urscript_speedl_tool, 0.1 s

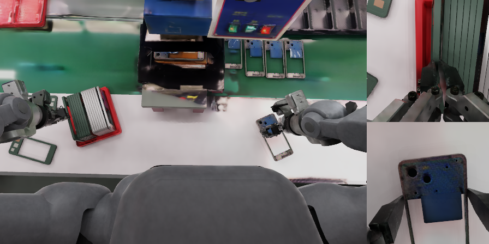R 318 844 131, -7 99 9, 91 3 40, 76. L -397 786 158, -2 98 19, 94 -5 33, 6. Camera 880, 0 98 18, 100 0 0

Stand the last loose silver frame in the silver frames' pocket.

speedl(in_tool([0.088, -0.171, -0.071, 0.64, 0.33, -0.17]), a=5) # right
rq_move(64) # right
speedl(in_tool([0.000, 0.000, 0.000, 0.02, 0.02, 0.01]), a=5) # left
rq_move(255) # left
